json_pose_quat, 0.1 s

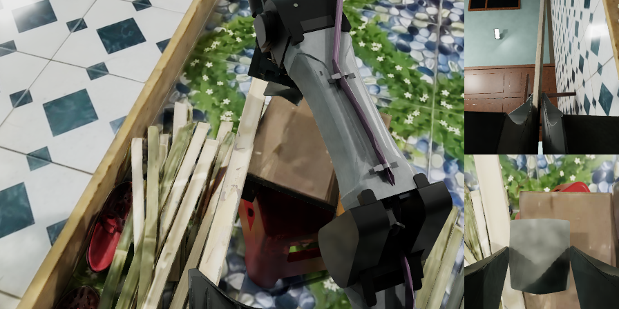R 556 -142 87, 55 -33 -77, -50 -87 2, 65. L 252 42 49, 100 -2 -5, -5 5 -100, 6. Camera 106 16 602, 52 -7 -85, -13 -99 0
{"right": {"position": [0.556, -0.142, 0.087], "rotation": [0.097, 0.909, -0.241, 0.325], "gripper": 0.065}, "left": {"position": [0.252, 0.042, 0.049], "rotation": [0.495, -0.495, 0.530, -0.478], "gripper": 0.006}}

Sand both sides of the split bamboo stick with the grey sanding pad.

{"right": {"position": [0.557, -0.139, 0.091], "rotation": [0.083, 0.915, -0.220, 0.328], "gripper": 0.051}, "left": {"position": [0.248, 0.032, 0.055], "rotation": [0.479, -0.477, 0.543, -0.499], "gripper": 0.000}}
